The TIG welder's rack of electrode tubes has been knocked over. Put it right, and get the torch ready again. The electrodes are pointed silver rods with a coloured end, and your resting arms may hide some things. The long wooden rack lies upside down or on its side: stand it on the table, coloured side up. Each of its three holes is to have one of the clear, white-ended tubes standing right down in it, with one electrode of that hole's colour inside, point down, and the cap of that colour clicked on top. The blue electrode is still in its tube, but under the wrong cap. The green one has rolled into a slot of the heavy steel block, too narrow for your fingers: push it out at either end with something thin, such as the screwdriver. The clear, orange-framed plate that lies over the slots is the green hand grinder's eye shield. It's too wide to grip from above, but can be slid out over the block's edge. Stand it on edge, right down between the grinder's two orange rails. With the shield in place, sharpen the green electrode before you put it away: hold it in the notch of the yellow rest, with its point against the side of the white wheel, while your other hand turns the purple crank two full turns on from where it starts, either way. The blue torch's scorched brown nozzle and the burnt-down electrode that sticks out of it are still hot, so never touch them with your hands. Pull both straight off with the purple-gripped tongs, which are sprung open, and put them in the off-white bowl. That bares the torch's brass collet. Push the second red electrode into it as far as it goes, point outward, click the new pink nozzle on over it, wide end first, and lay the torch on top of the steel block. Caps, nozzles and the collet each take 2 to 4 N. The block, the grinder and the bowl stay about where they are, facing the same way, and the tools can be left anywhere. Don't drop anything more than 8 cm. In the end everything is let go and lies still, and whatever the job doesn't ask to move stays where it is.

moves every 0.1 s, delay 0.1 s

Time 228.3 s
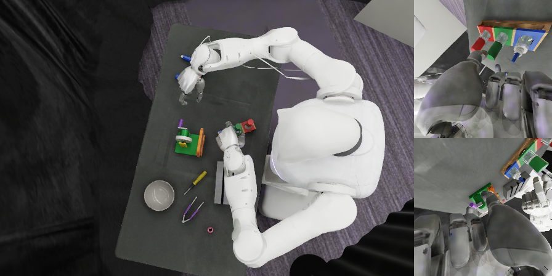C578 R483825364506594467598501521044e576773404 L530824330530583547419497558035e536760213

R489513525524488516500
R489510527523487515500e496481506
R488509528522486515500e495479506
R487506532523486514500
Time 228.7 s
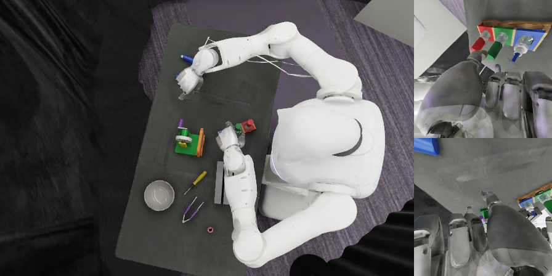C578 R478832375485599502590513543044e574767406 L530824330530583547419497558035e536760213

R488505531523485513500
R488503531522485512500
R489501531521485510500
R490499528518487508500
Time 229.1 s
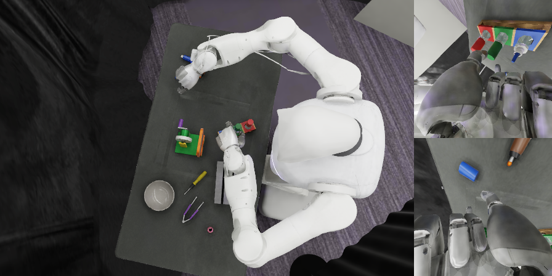C578 R473835388465590526576511564044e572761407 L530824330530583547419497558035e536760213

R491499523515489506500
R493505515511492504500
R495511510507495503500
R498513504503497501500
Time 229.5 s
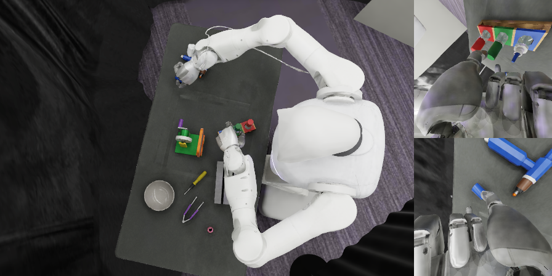C578 R469837399451578540564501577044e565751404 L530824330530583547419497558035e536760213

R499512500
R500507499e494498494
Re495494496
hold
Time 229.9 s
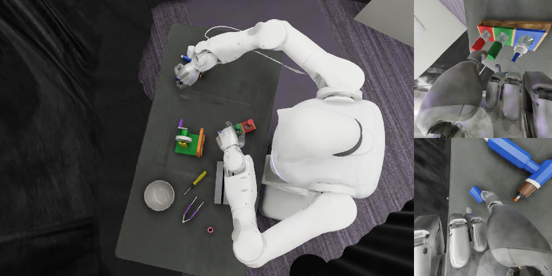C578 R469841400450577540562500578044e563751401 L530824330530583547419497558035e536760213

hold
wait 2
R501509501
R501517502501501500500
R501519501
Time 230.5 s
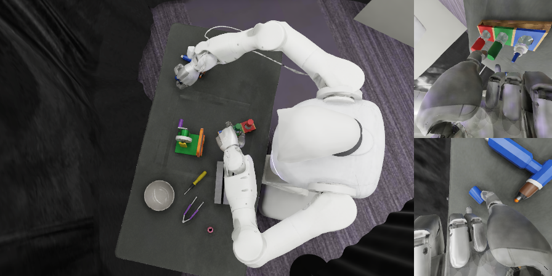C578 R469843400450577540562500578044e562752400 L530824330530583547419497558035e536760213

R501518500
R501512500e491501489
R500506500e490495490
R498502500
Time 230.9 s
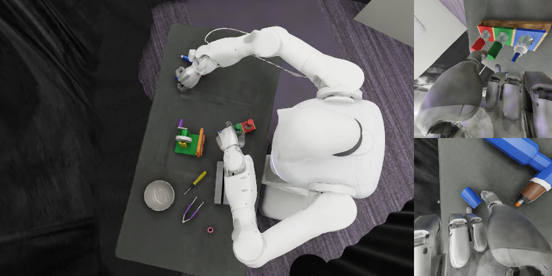C578 R469849400450577541563499578044e559755397 L530824330530583547419497558035e536760213

R500503500
R500503500
R500503500e493497492
R500502500e494496493
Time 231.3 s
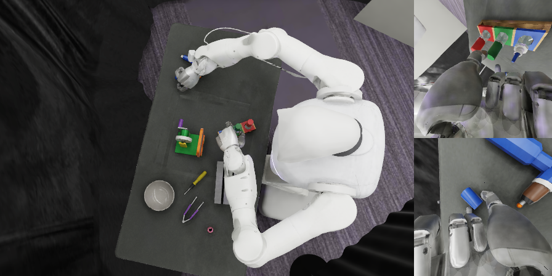C578 R469851400450577541563499578044e558755395 L530824330530583547419497558035e536760213

hold
hold
hold
R501501500500500500492
R501500500500500500492
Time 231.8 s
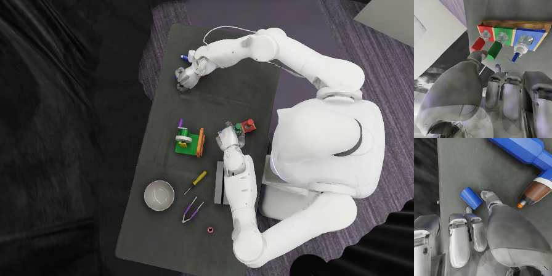C578 R469851400450576541563499578044e557754394 L530824330530583547419497558035e536760213

R500500501500500500484
R500500501500500500484
R500500500500500500484
R500500499500500500486
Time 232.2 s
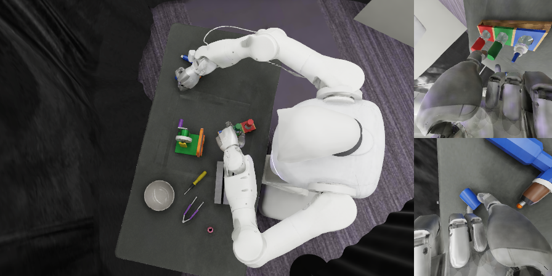C578 R469851400450576541563499578026e557754394 L530824330530583547419497558035e536760213

R500500500500500500492
R500500500500500500492
R500500500500500500492
hold
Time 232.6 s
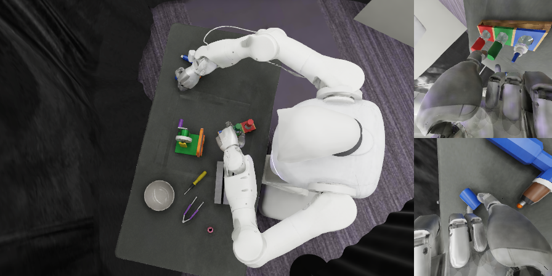C578 R469851400450576541563499578026e557754394 L530824330530583547419497558035e536760213

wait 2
R500492500 L496498493
R500483500 L491496486
R505479494495504499490 L483494473
R511479486490507498490 L478492464
R519480476483511496490e513475516 L472490456
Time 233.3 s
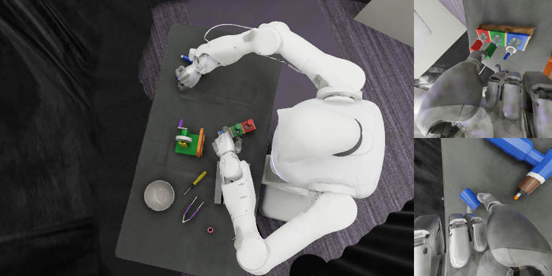C578 R471844398453579538566503575026e559747398 L525821322530583547419497558035e539757207

R526483467478515495490e518479519 L469488451
R528484464476516495490 L468488450
R528483463474517494490 L468488450
R529483463474517494490 L472489454
